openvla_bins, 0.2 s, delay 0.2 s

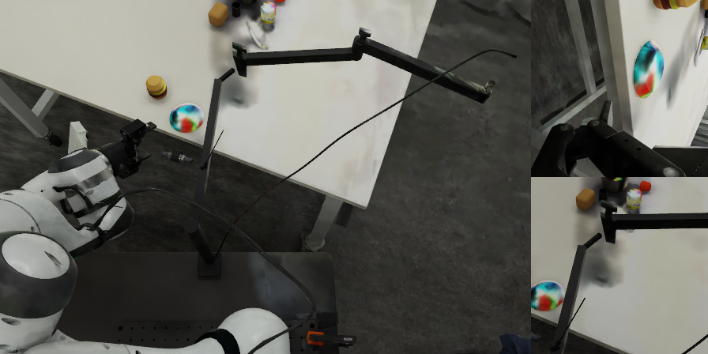R -289 -97 1102, 47 -44 76, 30 -73 -61, 88. Camera 1058, 0 -38 -92

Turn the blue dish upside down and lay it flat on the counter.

128 128 128 128 128 128 255
